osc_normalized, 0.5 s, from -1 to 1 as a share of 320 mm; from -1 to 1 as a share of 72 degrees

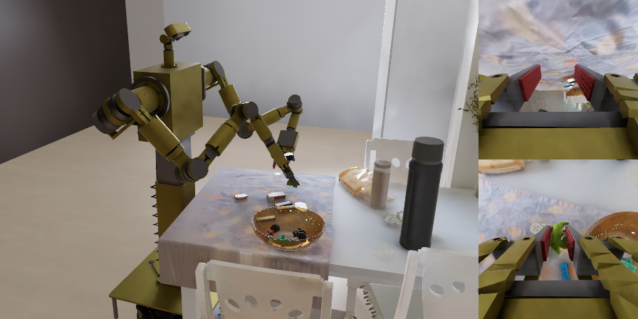R 567 -71 157, 45 24 -86, 44 -90 -2, 22. L 412 310 64, -3 -77 -64, 100 -5 1, 52. Camera 939 -1744 871, -32 88 -34, 94 34 0

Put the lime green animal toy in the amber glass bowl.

[0.025, -0.323, -0.146, -0.092, 0.074, -0.043, 1.00, 0.000, 0.000, 0.000, 0.000, 0.000, 0.000, -0.26]
